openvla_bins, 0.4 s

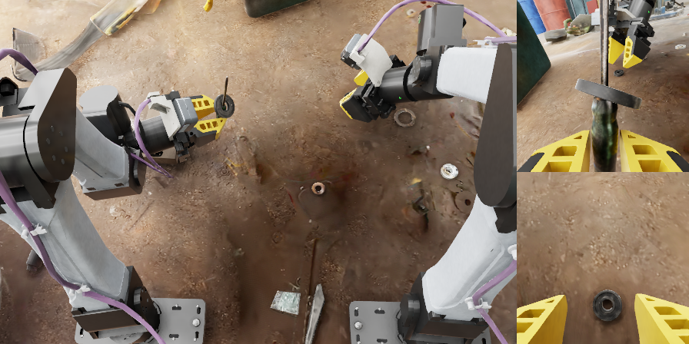R 173 -147 736, -53 -7 84, 54 -80 27, 47. L -69 -98 687, 92 -34 18, 36 92 -15, 17. Camera 683, -6 -36 -93

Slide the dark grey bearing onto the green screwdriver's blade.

128 128 128 128 129 128 126 128 128 128 128 128 128 0
